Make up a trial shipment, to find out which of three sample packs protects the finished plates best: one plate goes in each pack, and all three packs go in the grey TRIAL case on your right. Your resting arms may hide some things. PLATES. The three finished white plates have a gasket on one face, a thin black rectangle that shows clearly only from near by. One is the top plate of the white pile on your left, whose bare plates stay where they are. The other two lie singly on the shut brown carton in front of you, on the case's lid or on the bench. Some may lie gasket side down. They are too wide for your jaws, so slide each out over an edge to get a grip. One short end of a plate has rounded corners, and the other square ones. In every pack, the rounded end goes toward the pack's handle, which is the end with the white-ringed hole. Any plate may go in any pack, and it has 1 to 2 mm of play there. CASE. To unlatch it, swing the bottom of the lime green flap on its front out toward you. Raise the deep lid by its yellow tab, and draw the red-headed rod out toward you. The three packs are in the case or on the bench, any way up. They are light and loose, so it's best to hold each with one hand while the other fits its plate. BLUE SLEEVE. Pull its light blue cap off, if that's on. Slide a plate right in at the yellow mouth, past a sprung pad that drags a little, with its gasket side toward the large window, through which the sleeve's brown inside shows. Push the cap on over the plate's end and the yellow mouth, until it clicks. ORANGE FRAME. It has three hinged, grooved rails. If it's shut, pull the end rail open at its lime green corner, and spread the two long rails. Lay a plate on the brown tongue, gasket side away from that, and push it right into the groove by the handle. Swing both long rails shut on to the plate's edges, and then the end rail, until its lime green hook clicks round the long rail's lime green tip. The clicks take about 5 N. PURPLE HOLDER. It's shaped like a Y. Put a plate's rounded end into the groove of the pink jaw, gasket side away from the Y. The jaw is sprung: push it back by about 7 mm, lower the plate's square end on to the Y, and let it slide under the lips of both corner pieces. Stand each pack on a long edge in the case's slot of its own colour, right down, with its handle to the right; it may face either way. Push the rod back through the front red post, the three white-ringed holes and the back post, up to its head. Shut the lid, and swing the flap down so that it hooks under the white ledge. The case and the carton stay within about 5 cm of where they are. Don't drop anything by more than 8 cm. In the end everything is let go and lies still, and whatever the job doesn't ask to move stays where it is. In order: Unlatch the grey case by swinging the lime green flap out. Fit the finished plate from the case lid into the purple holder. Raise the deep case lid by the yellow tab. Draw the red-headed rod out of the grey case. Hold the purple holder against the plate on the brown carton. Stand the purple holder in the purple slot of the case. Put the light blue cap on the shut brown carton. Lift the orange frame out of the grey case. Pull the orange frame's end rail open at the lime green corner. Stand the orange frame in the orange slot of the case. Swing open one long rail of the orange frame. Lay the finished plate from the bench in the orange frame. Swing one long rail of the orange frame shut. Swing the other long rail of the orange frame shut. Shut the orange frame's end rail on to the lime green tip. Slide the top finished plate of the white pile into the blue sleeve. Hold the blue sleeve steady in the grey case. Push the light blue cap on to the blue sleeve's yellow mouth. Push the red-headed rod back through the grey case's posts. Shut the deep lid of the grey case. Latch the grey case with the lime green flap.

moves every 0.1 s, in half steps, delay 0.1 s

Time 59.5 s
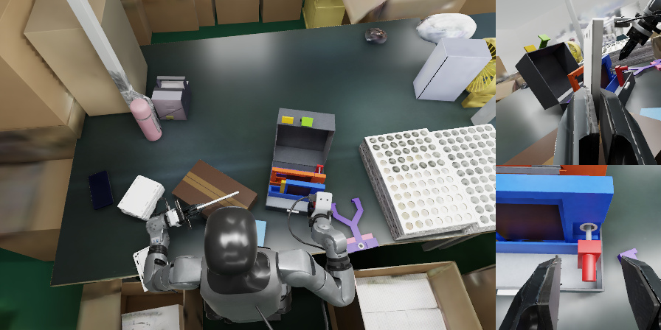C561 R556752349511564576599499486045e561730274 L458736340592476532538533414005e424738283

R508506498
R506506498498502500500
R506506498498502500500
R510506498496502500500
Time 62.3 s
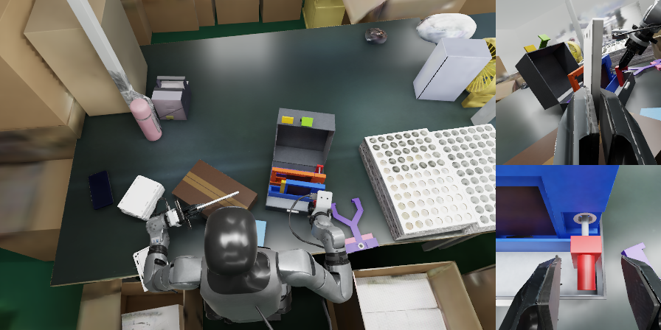C561 R558760352511568572599500484045e561731276 L458736340592476532538533414005e424738283

R495510512
R495508512
R495508514
R495506512
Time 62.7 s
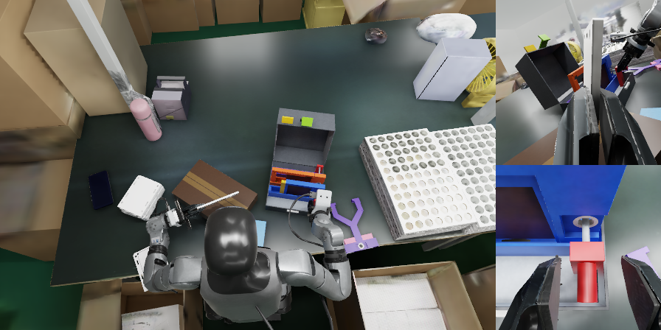C561 R559762354512569572599500484045e560732278 L458736340592476532538533414005e424738283

R496502508500500502460
R496500506502500502460
R494500506502498502470
R500500504502500500477
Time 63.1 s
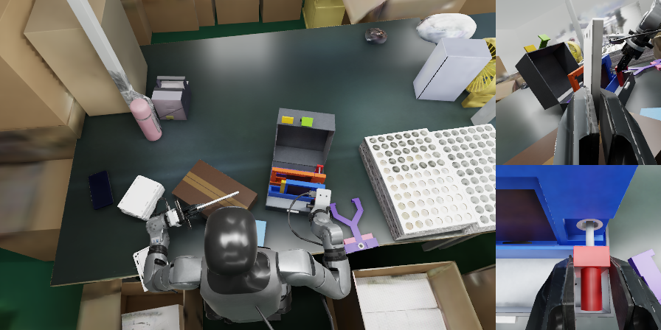C561 R558763355511569572599501485024e560732279 L458736340592476532538533414005e424738283

R500500504502500500477
R500500504500500500477
R498500498500504500490
R496500494
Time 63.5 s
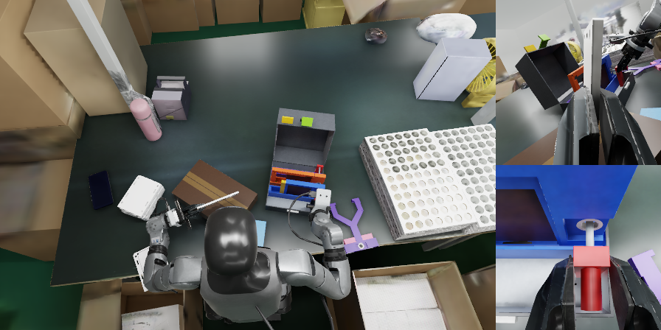C561 R558763355510569572599501485024e560732279 L458736340592476532538533414005e424738283

R496500494
R496498492500504500490
R496498490
R494500490
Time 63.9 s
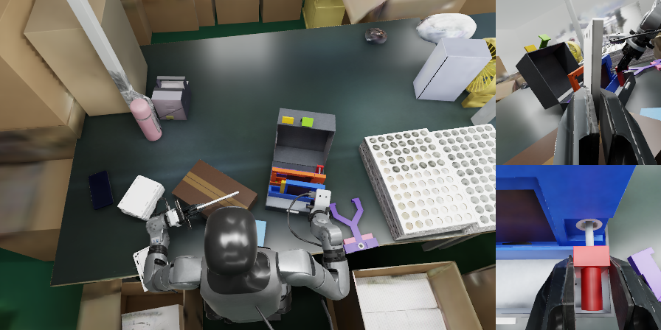C561 R558763355512568572598501483024e560733278 L458736340592476532538533414005e424738283

R494498490500504500490
R495498488
R495500488
R494498490500502500490
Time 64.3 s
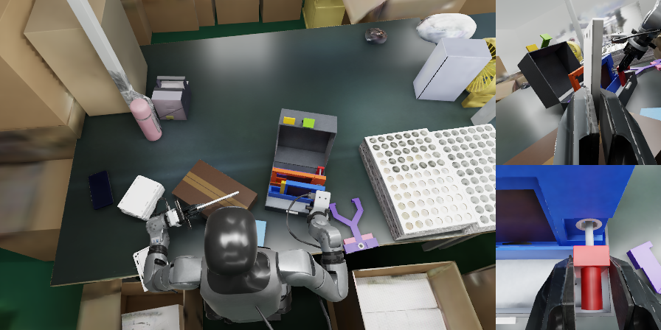C561 R558763353514568572598501480024e559733277 L458736340592476532538533414005e424738283

R492498490500504500490
R492498490
R493500488500504500490
R493500488
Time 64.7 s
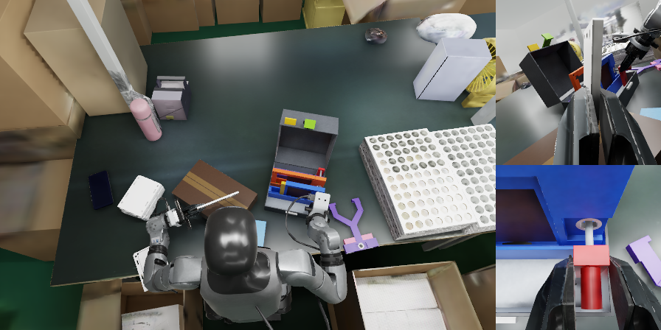C561 R557763352516568572598501478024e558734276 L458736340592476532538533414005e424738283

R492498490
R494498492
R494498496
R494498498
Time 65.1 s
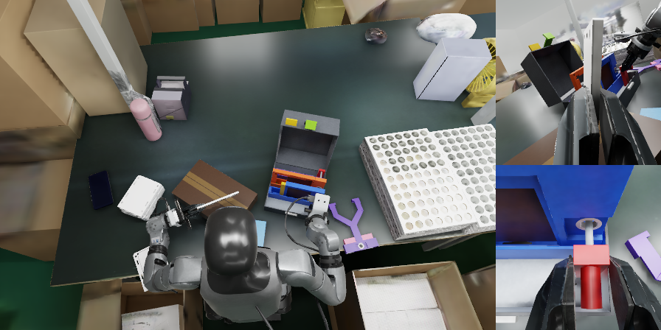C561 R557763351517568572597501477024e557734275 L458736340592476532538533414005e424738283

R494498498
R494498496
R494498496
R494498498
R496498498
R496500498
R494500494
R494500494
R494498494
R492498496
R492498496500500500514
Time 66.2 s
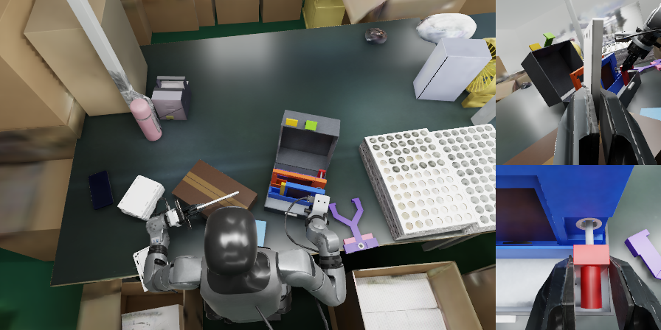C561 R557763350517568572597501477024e557734274 L458736340592476532538533414005e424738283

R494498498500500500513
R494500498500500500511
R494500500
R494500500
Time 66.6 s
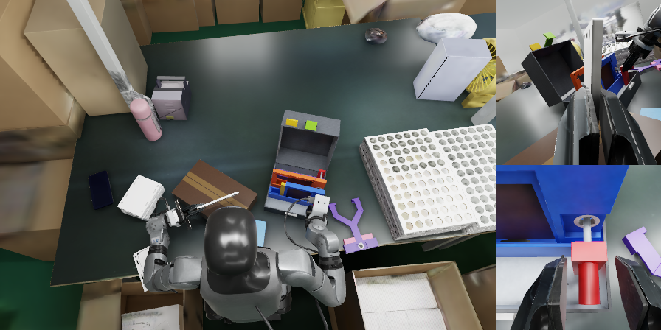C561 R557763349518568571597500476036e557734274 L458736340592476532538533414005e424738283

R496500500
hold
hold
R496502496500500508500
R496502494501500514500
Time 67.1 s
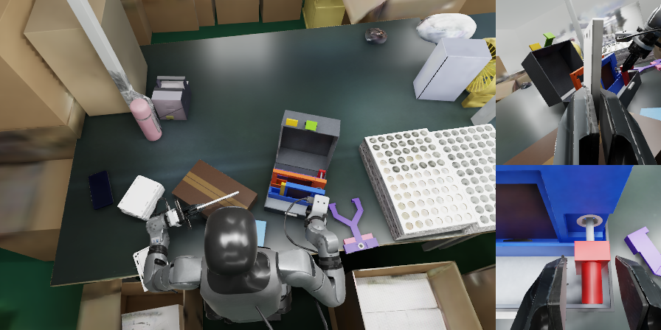C561 R556763349517568571597501476036e557734273 L458736340592476532538533414005e424738283

R498500492503500518500
R500498492505502518500
R500498492507502518500
R500498494507502518500
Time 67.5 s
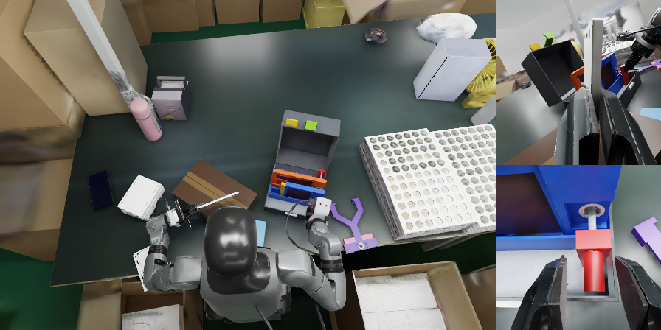C561 R555763347510569572597510477036e556734271 L458736340592476532538533414005e424738283

R502498494507502518500
R500498494505502520500
R500500492505502520500
R502498496503502512500
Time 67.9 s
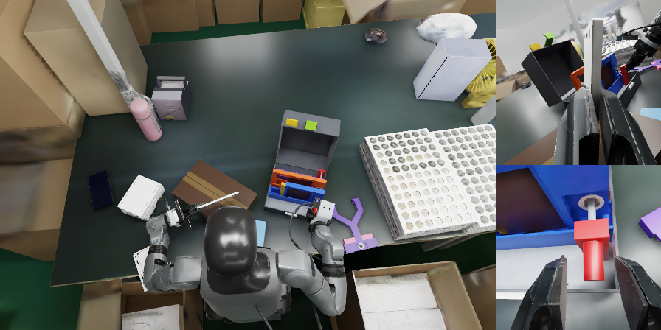C561 R554763346503567574595522477036e555733268 L458736340592476532538533414005e424738283

R504498498504502506500
R504498500502500502464
R504500500500502502464
R506500500500502500479
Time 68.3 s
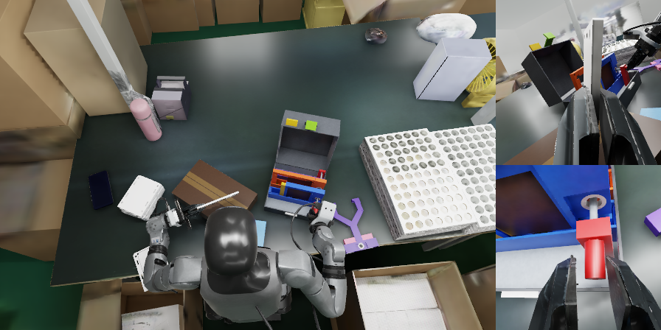C561 R554763346500566575594526477018e555733266 L458736340592476532538533414005e424738283

R500500500500500500486
R500500500500500500486
R500500500500500500486
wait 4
R499500488
R495500478
R493496472
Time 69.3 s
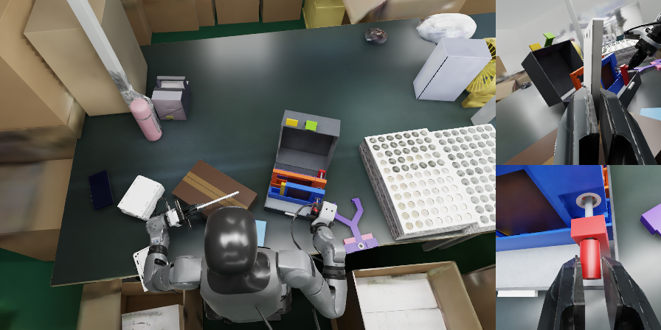C561 R555763345501566575593526476015e555732265 L458736340592476532538533414005e424738283

R491496470
R491498470
R491496470
R491498470
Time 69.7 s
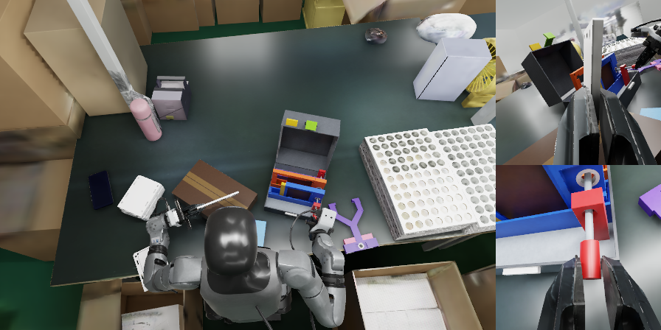C561 R553763339500566575593527476015e552730260 L458736340592476532538533414005e424738283

R491496474
R491498474
R491498472
R491498470
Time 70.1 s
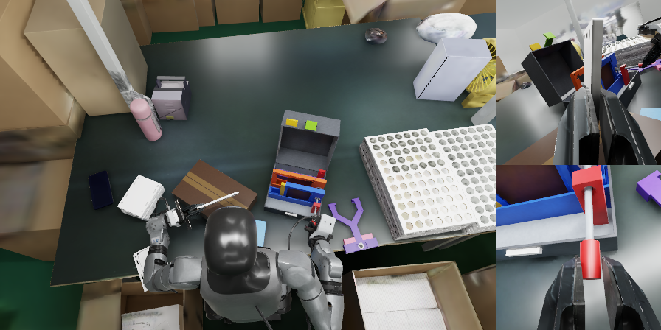C561 R552763334500566575593527476015e549728254 L458736340592476532538533414005e424738283

R491498470
R491498474
R491498474e489472471
R491498472e489468471
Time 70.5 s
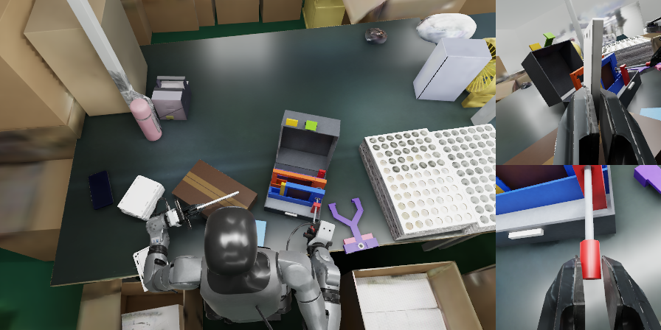C561 R550763328500566575593527476015e546724249 L458736340592476532538533414005e424738283

R491498470
R491498470
R491498474
R491498474
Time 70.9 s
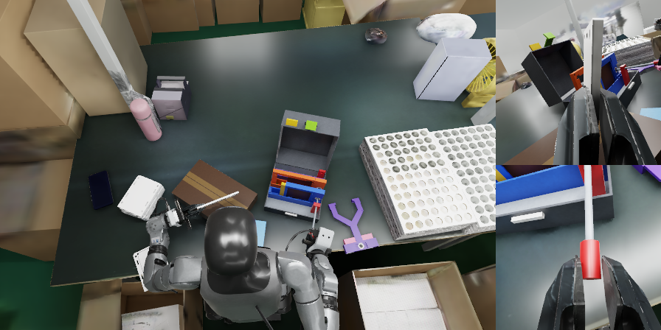C561 R549763323500566575593527476015e543719244 L458736340592476532538533414005e424738283

R493498476
R493498476
R493498480e493472486
R495498482e495472488
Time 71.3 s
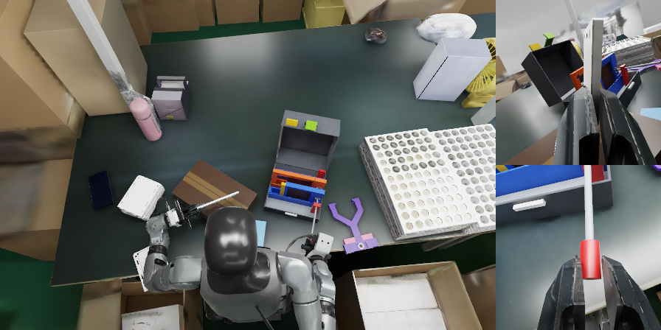C561 R548763318500566575593527476015e539715241 L458736340592476532538533414005e424738283

R495498482
R495500482
R495500484
R497500488
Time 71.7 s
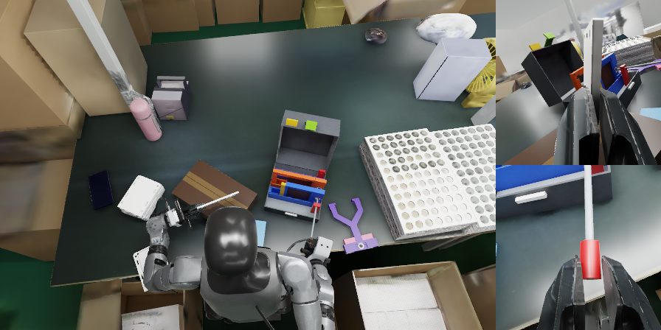C561 R547763316500566575593527476015e538712239 L458736340592476532538533414005e424738283

R498502492502498498490
R498506492504498498490e498490496
R498508492506500498490e496492496
R496508492508500498490
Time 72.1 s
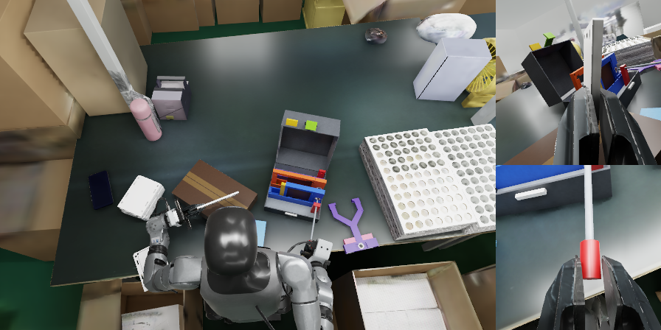C561 R547764315500564577594527477015e537711239 L458736340592476532538533414005e424738283

R496508492508500498490
R498506494
R498506496504500498490
R498506498506500496490
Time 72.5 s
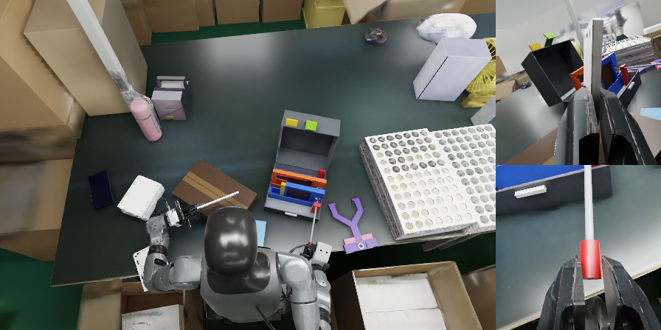C561 R547765314500561579594527478015e536712239 L458736340592476532538533414005e424738283

R498508498506500496490
R498510498508500496490
R498510498508500496490
R498508498508500498490
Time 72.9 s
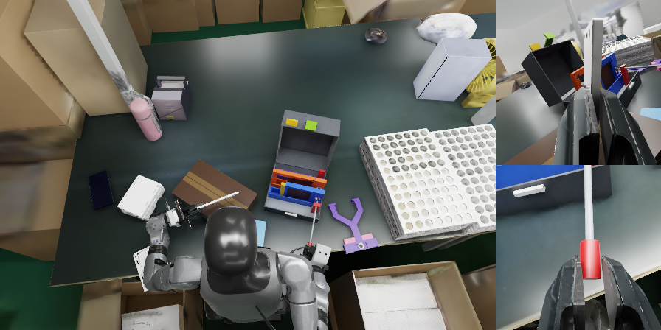C561 R547767314501558581594527479015e534713239 L458736340592476532538533414005e424738283

R498504498e502500500
hold
hold
hold
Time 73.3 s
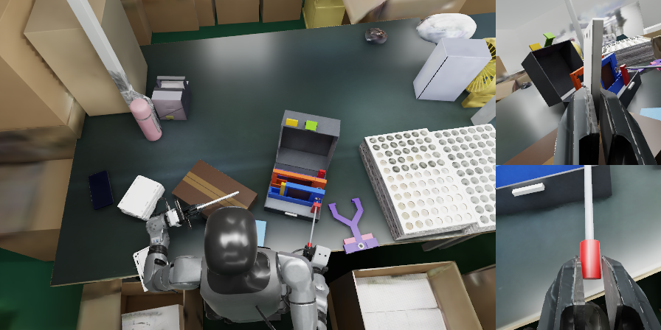C561 R547768314501556583594527481015e534714239 L458736340592476532538533414005e424738283

hold
hold
hold
hold
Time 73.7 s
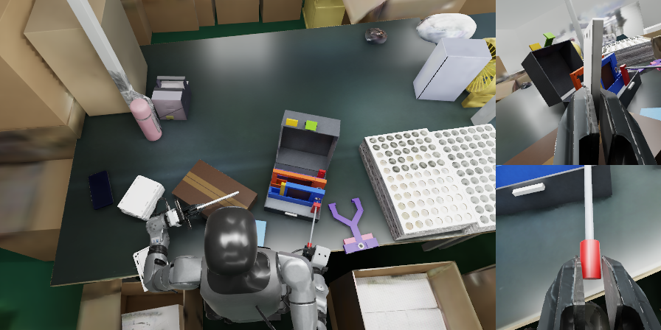C561 R547768314501556583594527480015e534714239 L458736340592476532538533414005e424738283

hold
hold
R500498502500500500522
R500498502500500500522
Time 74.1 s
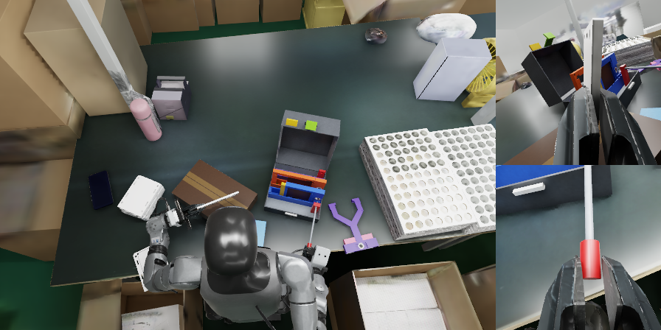C561 R547767314501556583594527480016e534714239 L458736340592476532538533414005e424738283

R500502500498500500518
R502506496
R503496486
R503484476
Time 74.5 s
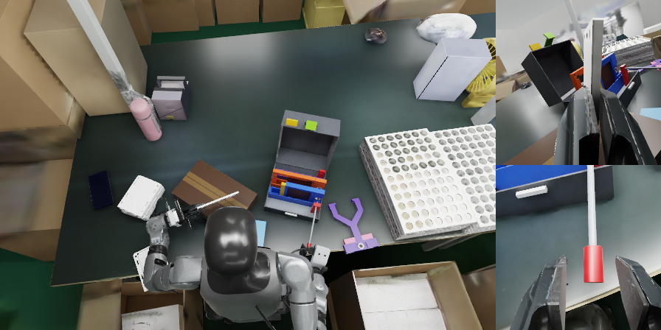C561 R547767314501556583594527480036e534713239 L458736340592476532538533414005e424738283

R503470478
R507460488
R511476488500500500500
R513496481494500498500
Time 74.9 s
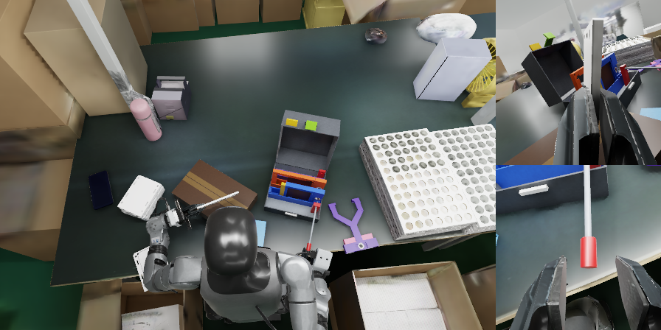C561 R548763310501557582595526480036e533707237 L458736340592476532538533414005e424738283

R515510475492500498500
R517516469488500497500
R515514473490500498500
R515514473490500498500
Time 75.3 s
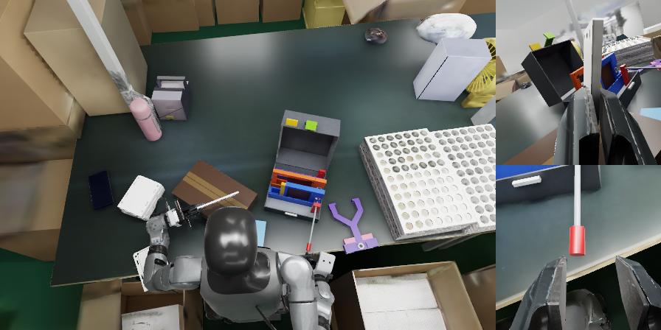C561 R549764306502561579595524480036e533705236 L458736340592476532538533414005e424738283

R517514473488500495500
R521516469488500493500
R521516469486500493500
R522518467486500493500
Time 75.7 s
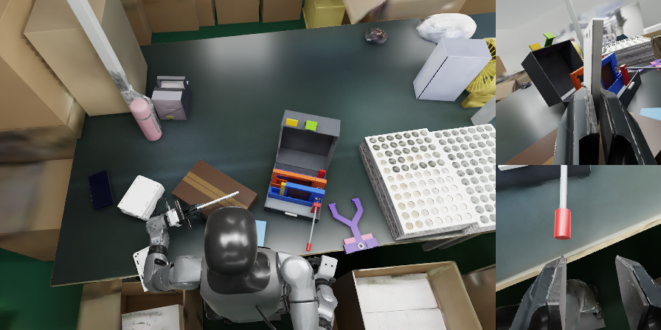C561 R552766302503565576595521479036e534703236 L458736340592476532538533414005e424738283

R520518467486498493500
R522520465486498493500
R517514473490498496500
R519512475490498494500
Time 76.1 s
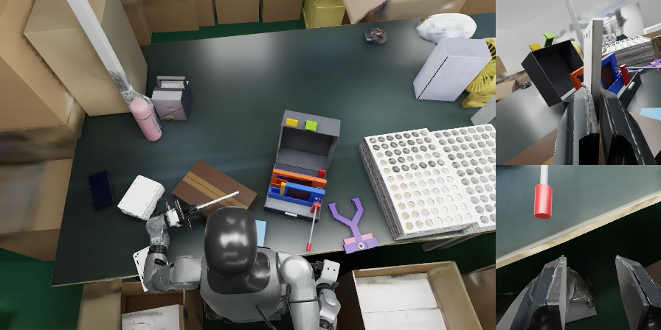C561 R554769298503570572596517479036e534702236 L458736340592476532538533414005e424738283

R523514473488498491500
R528516467487498487500
R528516467487498487500
R528516467487498487500
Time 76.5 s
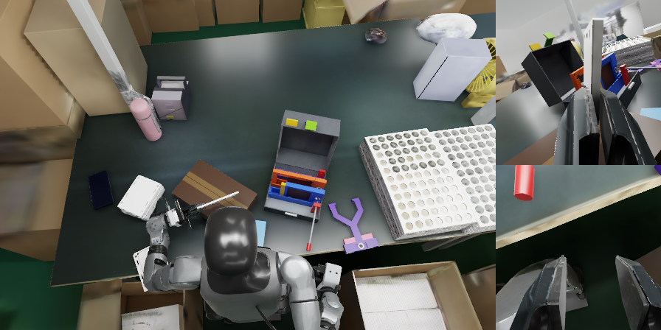C561 R557771294505573568597512479036e535702236 L458736340592476532538533414005e424738283

R528516467487496487500
R523512475490498490500
R523510479491496488500
R527512479491496486500
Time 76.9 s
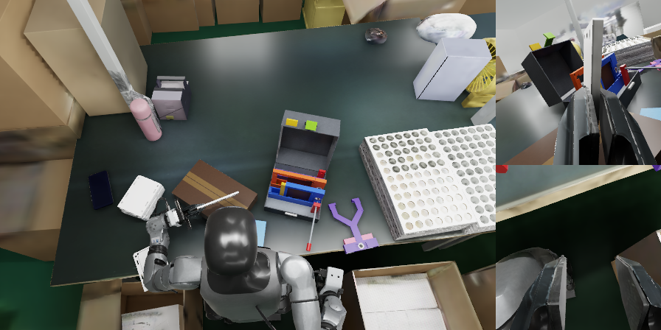C561 R560773290508577564598506481036e536702236 L458736340592476532538533414005e424738283

R533514475489494481500
R535516476489494481500
R531512479491496484500
R533512481491496480500
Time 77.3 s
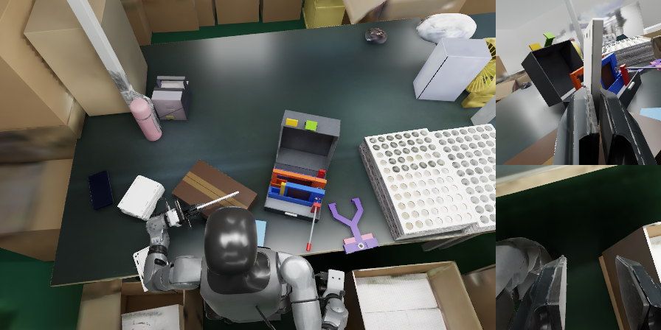C561 R564775287512579560599497485036e536703237 L458736340592476532538533414005e424738283

R537510484491494476500
R541512482491492472500
R535508484493494478500
R535508488495494476500
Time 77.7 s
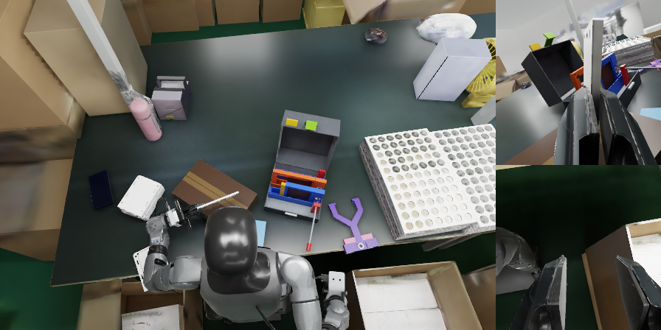C561 R568777285519579558598484489036e537705237 L458736340592476532538533414005e424738283

R538508492495492472500
R538508492495492470500
R538504494493490468500
R540504498496490464500
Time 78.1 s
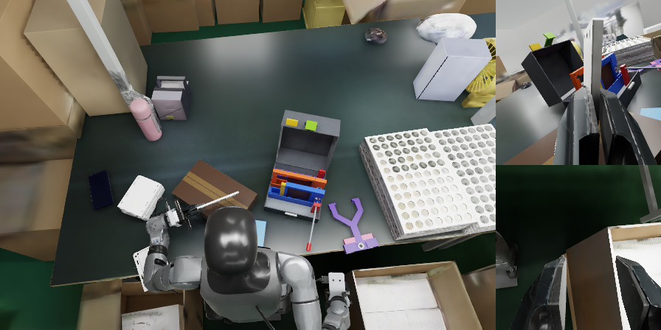C561 R573779285527577558595470495036e537707238 L458736340592476532538533414005e424738283

R534502498497492470500
R536502500497492468500
R538500504498490464500
R530500503499492470500
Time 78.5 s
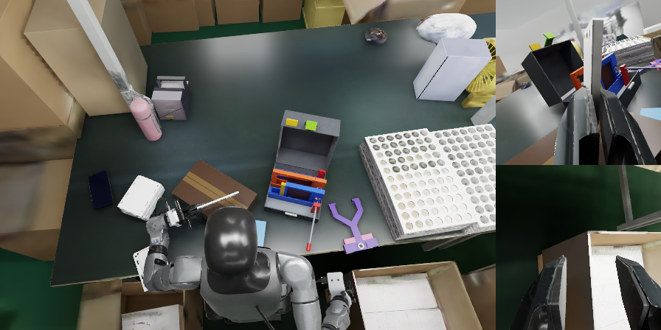C561 R578780286537571560588453501036e537711239 L458736340592476532538533414005e424738283

R530498503499492468500e494524506
R532498507500492464500
R528498505499494470500
R528498505499492470500
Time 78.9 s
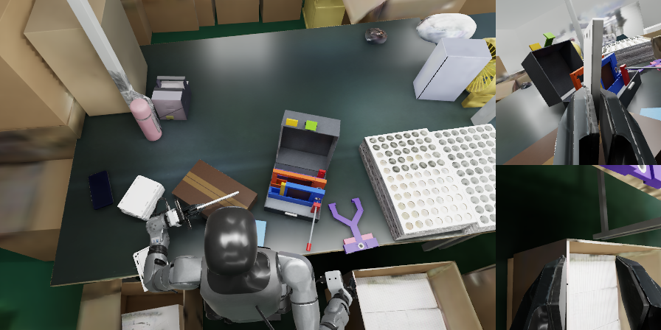C561 R582780289546563563578438506036e537715240 L458736340592476532538533414005e424738283

R530496511502490464500
R524498507501492472500
R522496509501492470500
R523494513504492464500
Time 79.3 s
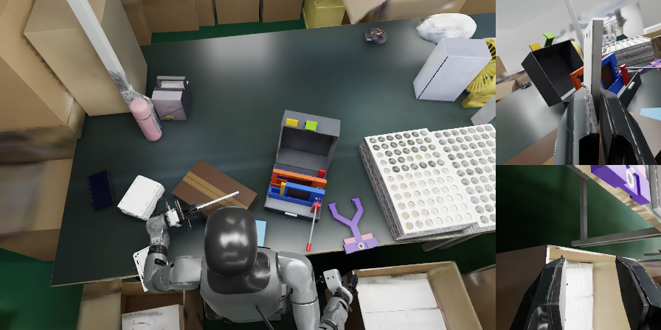C561 R585779292552554567566425509036e538719242 L458736340592476532538533414005e424738283

R520496511501494472500
R520496509501492470500
R519494515504492466500
R516496511501492472500
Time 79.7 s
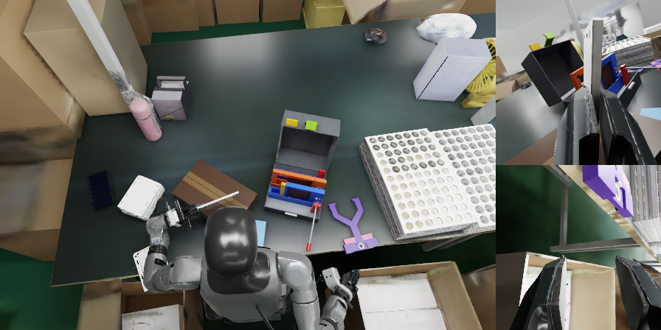C561 R587779296556542571551415509036e539722244 L458736340592476532538533414005e424738283

R514496509501494472500
R514496511503494470500
R511496515503492472500
R508498510503492474500
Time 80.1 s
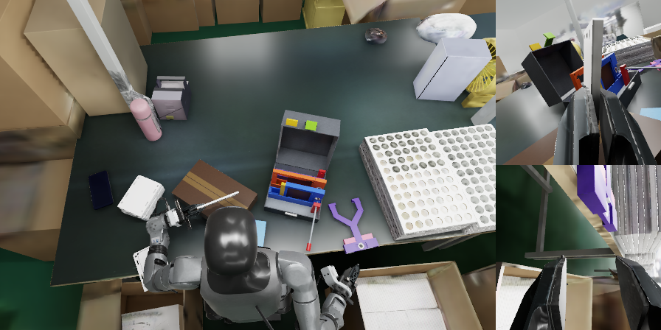C561 R589778299558530576536407509036e540726248 L458736340592476532538533414005e424738283

R506498510503492474500
R504500510503492474500
R504498506503494480500
R500500504503494482500
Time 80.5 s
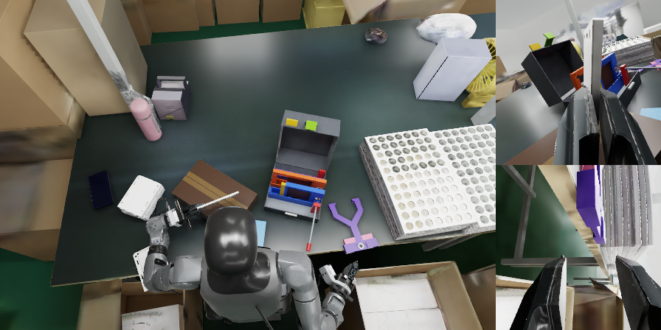C561 R589777302557519580522403507036e542729251 L458736340592476532538533414005e424738283

R498500504503494484500
R496500504503494484500
R496500502503494484500
R496500504503496486500
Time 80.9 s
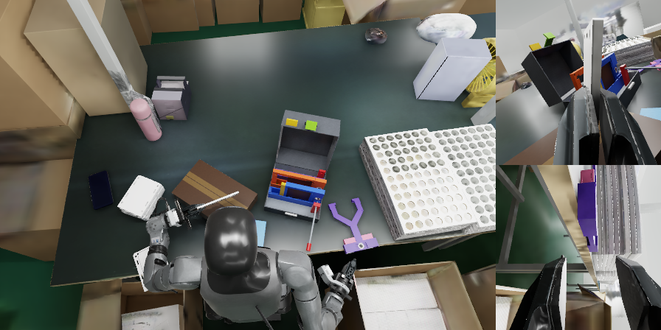C561 R587777304555511582513401504036e543731253 L458736340592476532538533414005e424738283

R498502502501496488500
R498500500500496490500
R494502498500496492500
R494502498502496492500
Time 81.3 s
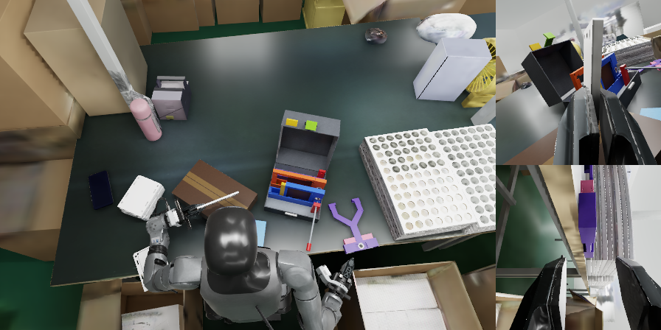C561 R586777305553506584507400503036e543732255 L458736340592476532538533414005e424738283

R494502498502496492500
R494504498500496494500
R494502498500496494500
R492502500502496494500
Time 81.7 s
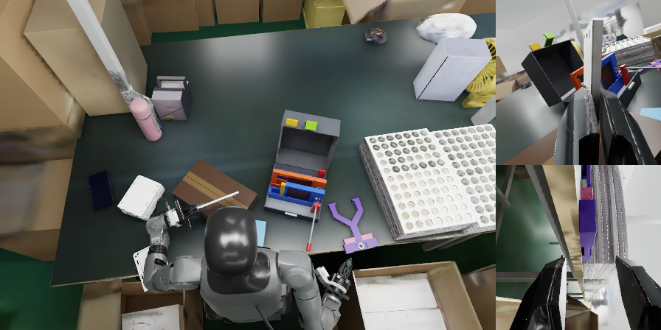C561 R584777305551503586504400501036e543733256 L458736340592476532538533414005e424738283

R494502500500496494500
hold
hold
R504502498
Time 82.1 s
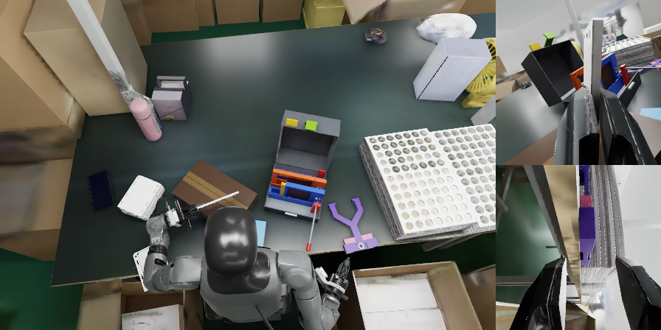C561 R583777305550501587502400500036e543734257 L458736340592476532538533414005e424738283

R504502496
hold
hold
hold
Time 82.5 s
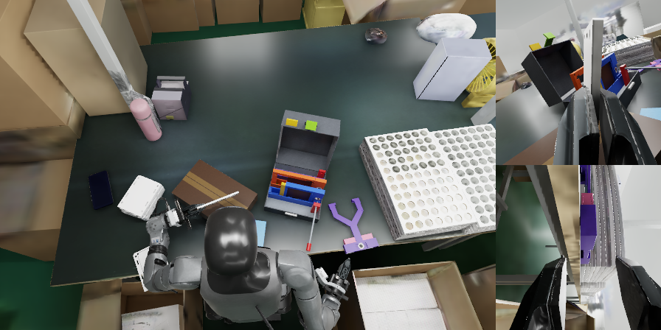C561 R583777305550501587501400501036e543734257 L458736340592476532538533414005e424738283

hold
R505500512
R511500523
R517500529
R515500525
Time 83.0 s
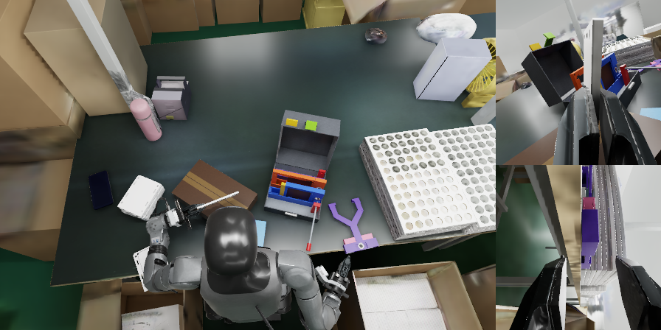C561 R584777307549502587501400501036e544734258 L458736340592476532538533414005e424738283

R517498523
R517498521
R517498517
R515498513
